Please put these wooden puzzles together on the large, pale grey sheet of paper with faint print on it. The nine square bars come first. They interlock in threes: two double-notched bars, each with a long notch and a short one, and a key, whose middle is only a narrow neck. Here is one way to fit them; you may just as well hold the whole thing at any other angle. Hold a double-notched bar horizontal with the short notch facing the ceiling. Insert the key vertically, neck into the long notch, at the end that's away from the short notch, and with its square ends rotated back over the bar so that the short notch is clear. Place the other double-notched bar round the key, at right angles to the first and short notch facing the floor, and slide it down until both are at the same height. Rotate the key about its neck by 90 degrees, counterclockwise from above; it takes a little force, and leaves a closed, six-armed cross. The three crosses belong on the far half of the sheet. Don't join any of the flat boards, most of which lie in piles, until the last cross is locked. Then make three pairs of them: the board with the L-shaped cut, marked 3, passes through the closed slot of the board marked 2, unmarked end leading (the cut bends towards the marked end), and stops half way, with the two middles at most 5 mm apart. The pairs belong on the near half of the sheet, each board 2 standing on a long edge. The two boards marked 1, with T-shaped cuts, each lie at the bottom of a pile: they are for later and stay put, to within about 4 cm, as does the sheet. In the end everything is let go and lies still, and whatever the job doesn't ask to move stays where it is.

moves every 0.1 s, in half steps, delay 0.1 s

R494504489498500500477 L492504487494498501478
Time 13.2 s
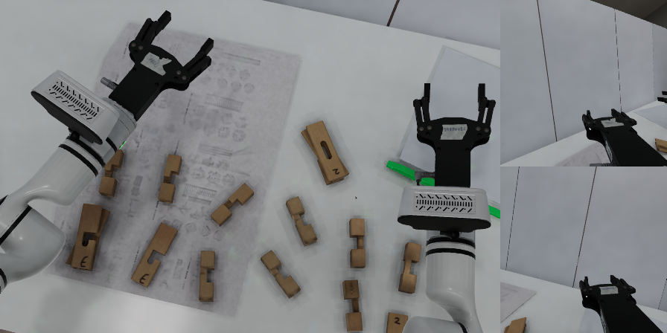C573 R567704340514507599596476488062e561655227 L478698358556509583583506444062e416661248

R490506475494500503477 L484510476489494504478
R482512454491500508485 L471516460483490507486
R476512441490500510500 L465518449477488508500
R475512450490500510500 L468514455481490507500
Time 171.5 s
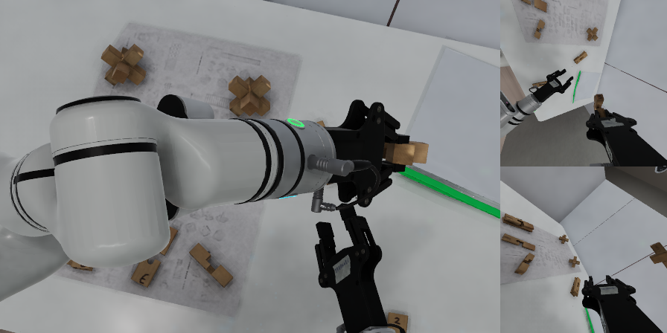C573 R523698294481526595552421532039e571653179 L534648299565571525511458590019e448632282

R463540484469496522500
R463536486471496521500
R459534485473496521500
R456536481471496519500
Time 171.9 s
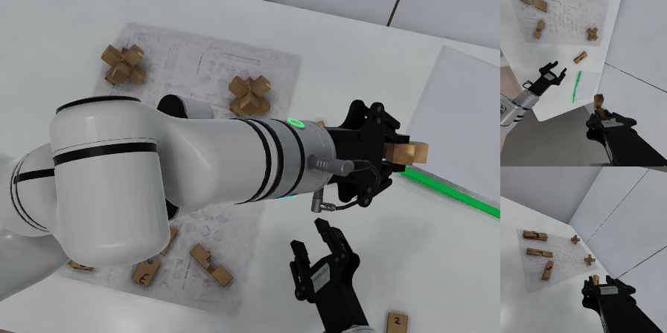C573 R515707291474544586563440549039e572653182 L534648299565571525511458590019e448632282

R455536477471496517500
R455534477471494517500
R455534475471494519500
R457532477471494517500
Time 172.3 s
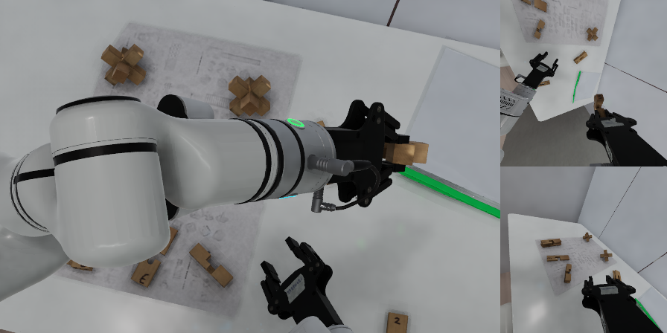C573 R506715286465557574569463562039e578652194 L534648299565571525511458590019e448632282

R457534475471494517500
R464530478474496515500e507490550
R477520486483498509500
R480516491487498508500
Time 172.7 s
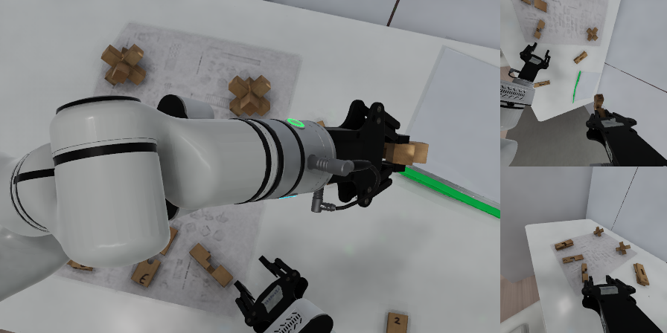C573 R498721281455566560571485569039e580650206 L534648299565571525511458590019e448632282

R478518488485498509500
R480516489487498508500
R482512491491498506500
R487512494493498505500
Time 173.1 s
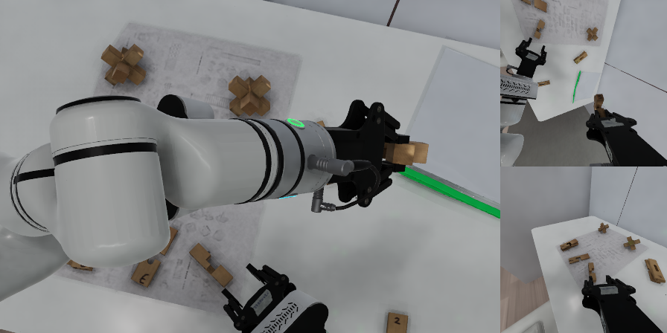C573 R494724278450568554571496570039e580649210 L534648299565571525511458590019e448632282

R491506497
R496508503
R496512503
R495516505
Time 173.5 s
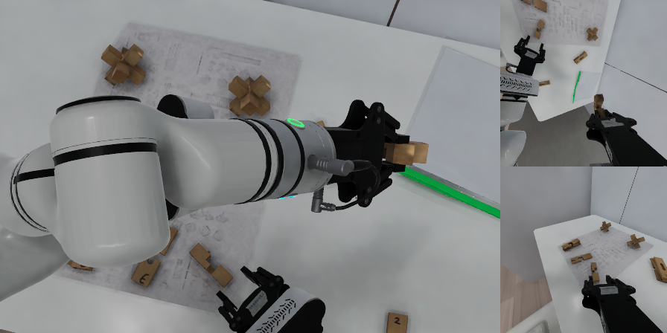C573 R492726278449568552570499571039e580649212 L534648299565571525511458590019e448632282

R495516505
R496510503
R498504500
Re497504492
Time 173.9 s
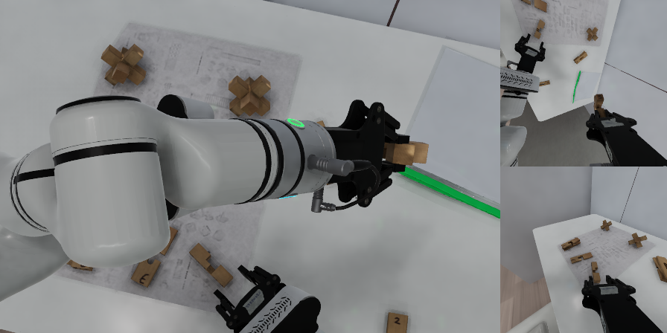C573 R491728278449568552570499571039e578650212 L534648299565571525511458590019e448632282

hold
R503500504
hold
hold
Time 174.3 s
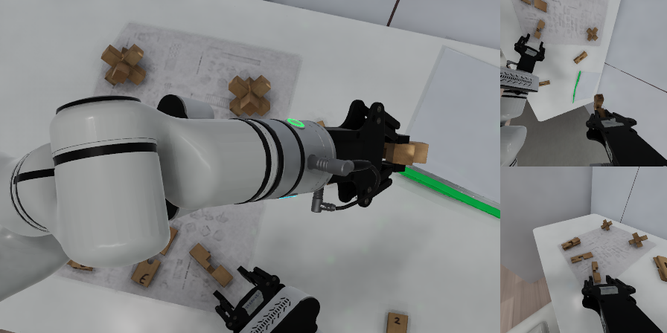C573 R491728278449569551570500571039e578650212 L534648299565571525511458590019e448632282

hold
hold
hold
hold
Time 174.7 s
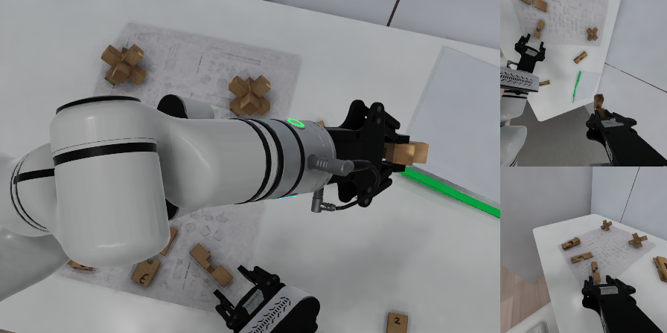C573 R491728278449569552570499571039e578650212 L534648299565571525511458590019e448632282

R497514505
R493526507
R491528508
R493518505
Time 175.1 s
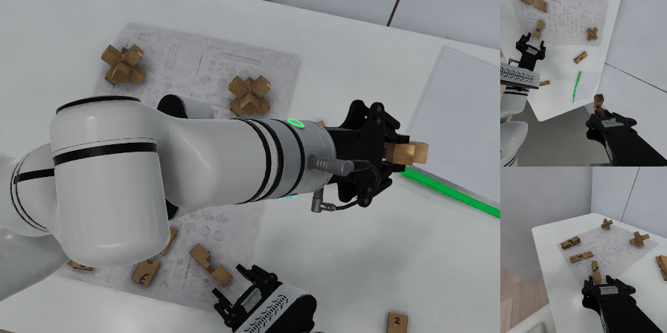C573 R490731279449569551570499571039e576652212 L534648299565571525511458590019e448632282

R495514505
R495514507
R495514505
R495510505
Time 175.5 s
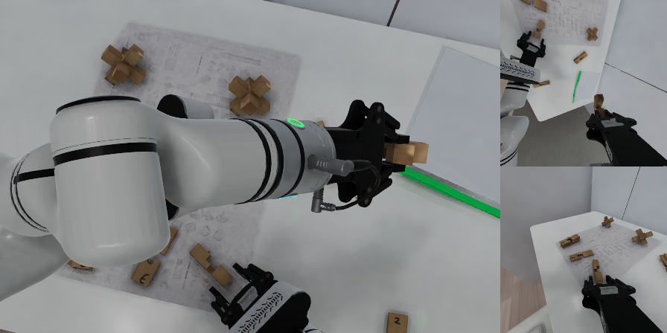C573 R489735280449569551571500571039e574653212 L534648299565571525511458590019e448632282

R495508505
R497508505
R497504505
R499502504
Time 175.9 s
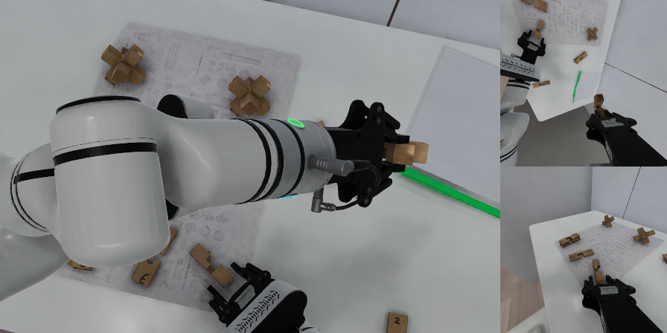C573 R489736281449569551571500571039e572654213 L534648299565571525511458590019e448632282

R498500502500500498460
R498500502500500498460
R496498501500500500473
R496498501500500502481
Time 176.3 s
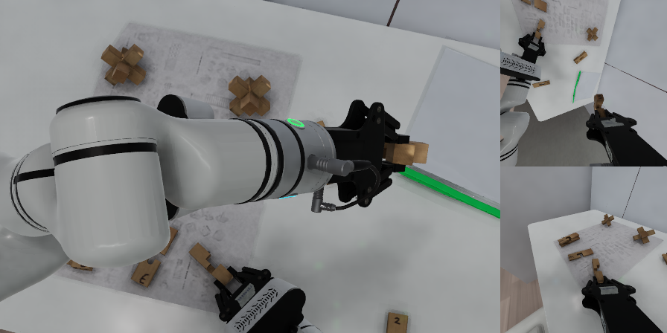C573 R489737281449569551571499571019e572654213 L534648299565571525511458590019e448632282

R498500500500500500481
R502502500500500500481
hold
hold
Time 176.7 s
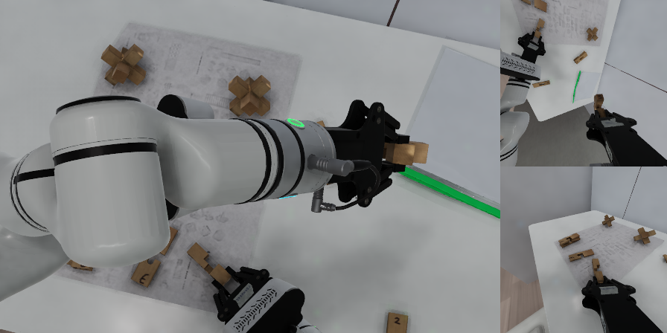C573 R488736281449569551571500571019e572654213 L534648299565571525511458590019e448632282

hold
hold
hold
hold
R500484500
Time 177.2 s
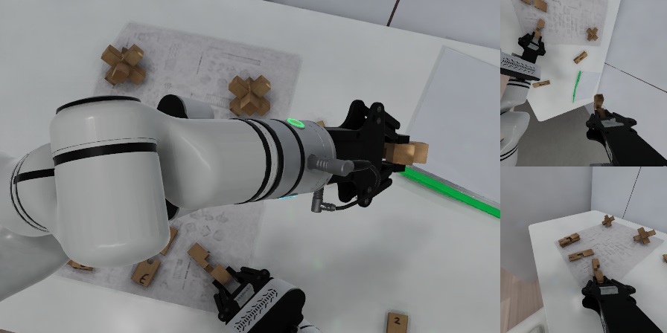C573 R488737281449569551571499571019e572654213 L534648299565571525511458590019e448632282

R500468500
R499440504500502512490
R503424508500506522490
R513422514501508530490
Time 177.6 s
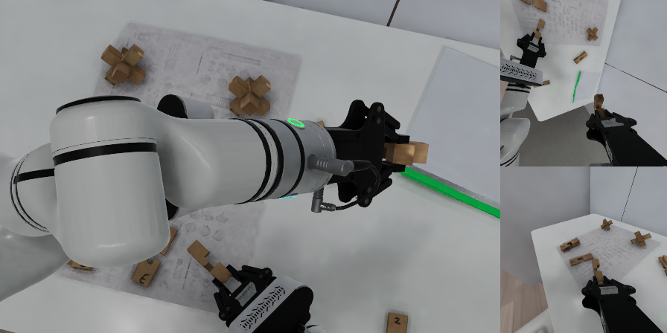C573 R489729282446567552572504570019e576651213 L534648299565571525511458590019e448632282

R513428514500510536490
R517436515498510537490
R517438513500510536490
R519442515500510535490
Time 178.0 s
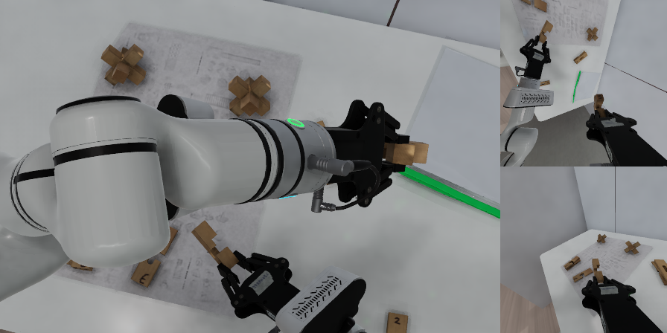C573 R491714284435551555573523565019e583647208 L534648299565571525511458590019e448632282

R518444513498512537490
R519444515500512536490
R518446513500512536490
R519448515500510535490
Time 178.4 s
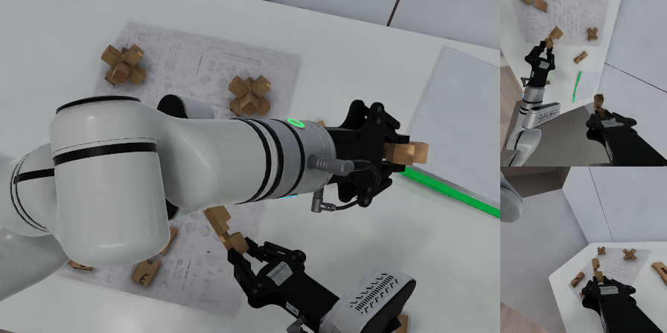C573 R494702287428533561569543559019e585645203 L534648299565571525511458590019e448632282

R519448515498510535490
R519448515498512537490
R517448513500512536490e484518478
R517450513500512536490
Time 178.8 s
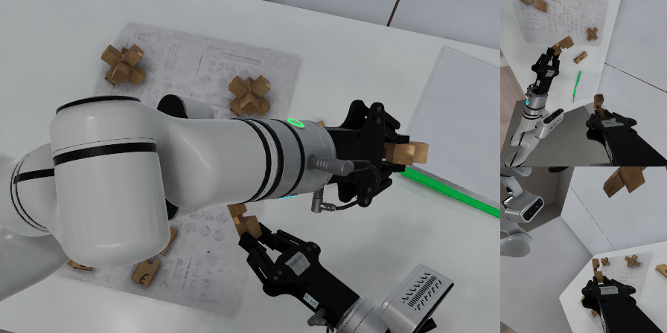C573 R498692289426515566560560553019e585646201 L534648299565571525511458590019e448632282

R517448515500512536490
R517448515500512536490
R515446516500510536490
R517446515500510536490
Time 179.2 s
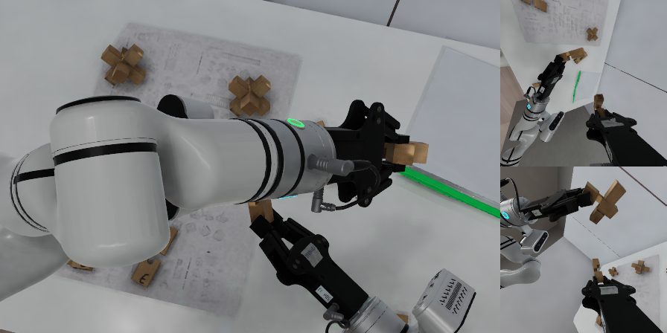C573 R501681292430496572546575548019e581650197 L534648299565571525511458590019e448632282

R518446513500512536490
R518448513499512539490
R518448513499510539490
R518448513500512536490
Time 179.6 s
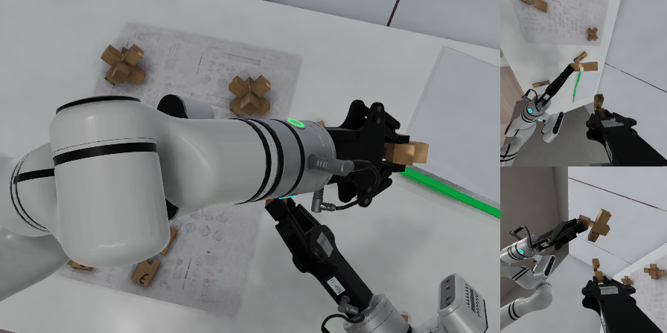C573 R505670295439479577528585545019e576653196 L534648299565571525511458590019e448632282

R520446513500512536490e464522480
R520444513501510538490
R525442516500512536490
R527448514500512536490
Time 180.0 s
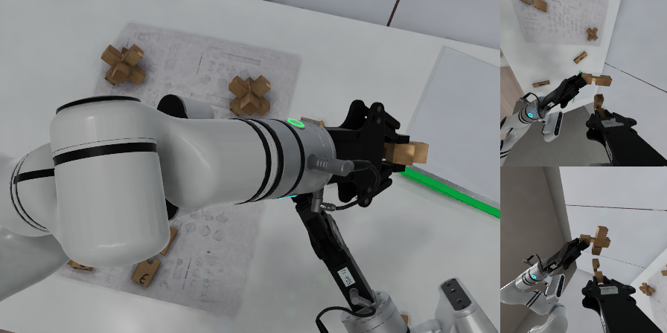C573 R510660297453466581508590543019e571657193 L534648299565571525511458590019e448632282

R530448511500510536490
R525470506501506520490
R518488501501502506490
R516498499
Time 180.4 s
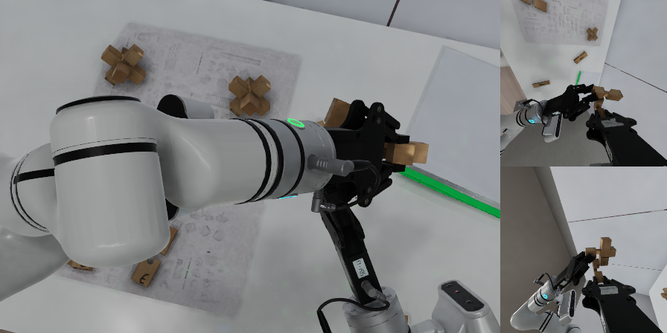C573 R515653299464458584494590542019e567658191 L534648299565571525511458590019e448632282

R516500499
R512498500
R506498501
hold
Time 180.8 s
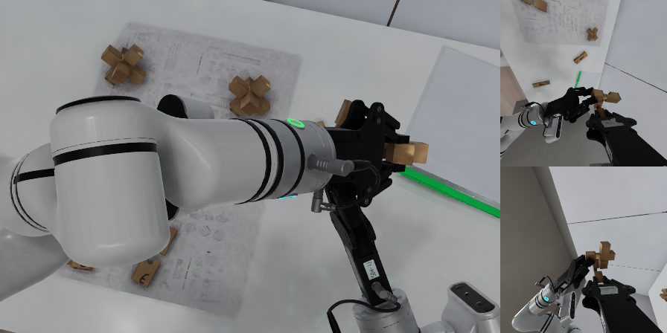C573 R517653299464459584493591542019e568658191 L534648299565571525511458590019e448632282

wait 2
R506498499
R510500498500502498490
R514500498
R514500498
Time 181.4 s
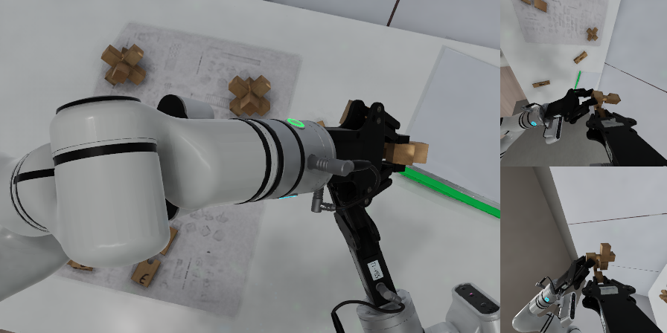C573 R519653298465459584494591542019e569657190 L534648299565571525511458590019e448632282

R509502494
R503504491
R500508490500498500490
R498508488498496498490
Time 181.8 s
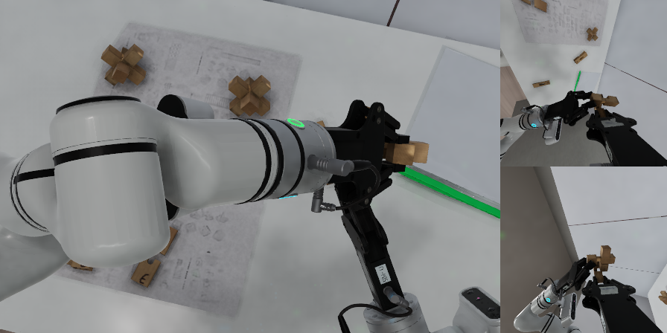C573 R520653297465459584494590542019e570656190 L534648299565571525511458590019e448632282

R499506492499492496490
R501504494501488494490
R501504496501486492490 L499498504
R504506497501486492490 L499498504
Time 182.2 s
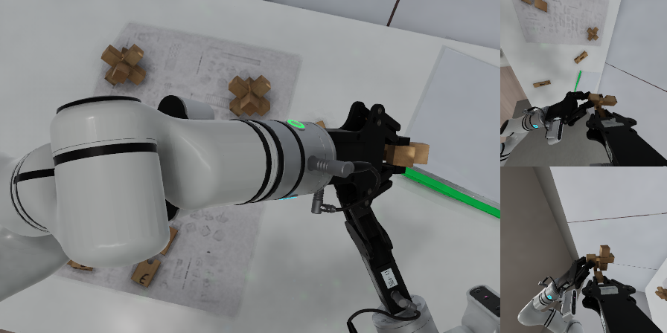C573 R521654296459460582494591542019e573654191 L534648298566571525511458590019e449632282

R504506497501486492490
R504506497500486490490
R506506497500486490490
R508506497501484492490
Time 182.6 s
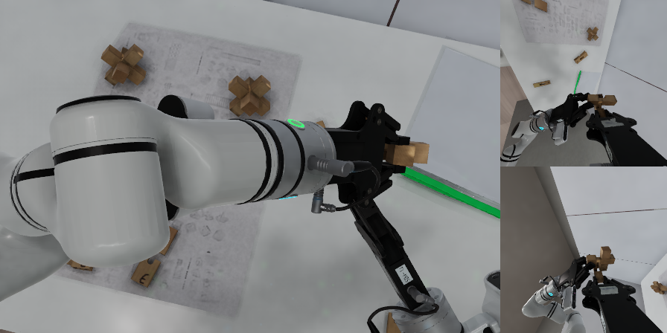C573 R521654296449462577495591542019e579651195 L534648299566571525511458590019e448632282

R510508498501484494490
R510510500501486494490
R506510501499492496490
R502506502501492504490
